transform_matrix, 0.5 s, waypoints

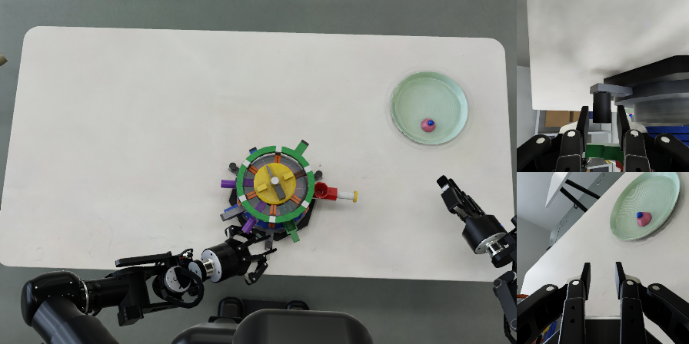R 396 -364 148, 82 39 -43, -5 -69 -73, 30. L 253 14 48, 36 -73 -58, 90 44 0, 30. Camera 140 29 1358, 21 1 -98, 5 -100 0
right matrix: 0.577 -0.049 0.815 0.396 -0.613 -0.685 0.393 -0.364 0.539 -0.727 -0.425 0.148; gripper: 0.030
left matrix: -0.255 0.897 0.361 0.253 0.521 0.442 -0.730 0.014 -0.814 0.002 -0.580 0.048; gripper: 0.030

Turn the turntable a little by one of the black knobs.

right matrix: 0.580 -0.119 0.806 0.418 -0.457 -0.867 0.200 -0.393 0.674 -0.485 -0.557 0.098
left matrix: -0.255 0.897 0.361 0.252 0.522 0.442 -0.730 0.013 -0.814 0.002 -0.581 0.048
